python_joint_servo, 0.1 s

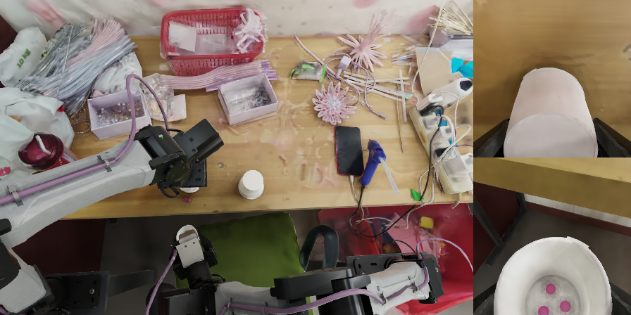R joints 93 148 90 -6 56 60, 109 109 -48, 82 30 -50, 34 -94 -1, 56. L joints -54 114 84 -56 -7 -53, 249 98 68, 15 1 -99, 0 -100 -1, 58. Camera 57 0 707, 35 -4 -94, -6 -100 3
right.servo_j([1.628, 2.576, 1.570, -0.098, 0.982, 1.041])
right.gripper.move(0.056)
left.servo_j([-0.937, 1.984, 1.472, -0.970, -0.130, -0.925])
left.gripper.move(0.058)

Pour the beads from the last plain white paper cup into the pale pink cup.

right.servo_j([1.627, 2.586, 1.557, -0.096, 0.986, 1.034])
right.gripper.move(0.050)
left.gripper.move(0.051)
